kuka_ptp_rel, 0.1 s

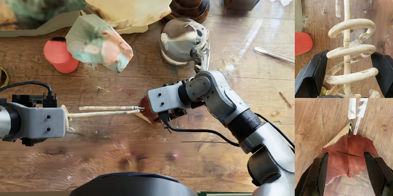R joints -55 -36 49 18 5 5 70, 248 -35 14, -19 58 -79, 95 30 -1, 45. L joints 41 101 46 -39 -33 27 -50, 200 185 124, 20 -33 -92, -98 -3 -20, 55. Camera 129 18 689, 21 -5 -98, 4 -100 6

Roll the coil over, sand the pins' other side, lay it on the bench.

R: GRIP(44.4)
L: PTP_REL {A1 -0.01, A2 0.26, A3 0.05, A4 0.08, A5 -0.15, A6 0.00, A7 0.24}
L: GRIP(44.6)
